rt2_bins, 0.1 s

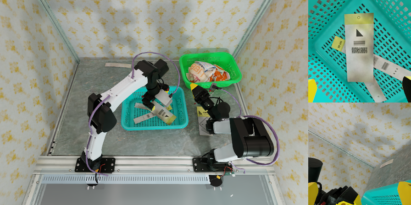R 343 -200 216, 78 59 21, 43 -27 -86, 92. L 293 -25 162, -7 -27 -96, -77 63 -12, 93. Camera -112 3 855, 50 -1 -87, 0 -100 0

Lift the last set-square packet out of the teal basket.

0 128 128 128 128 128 128 4 128 128 128 128 128 128 1
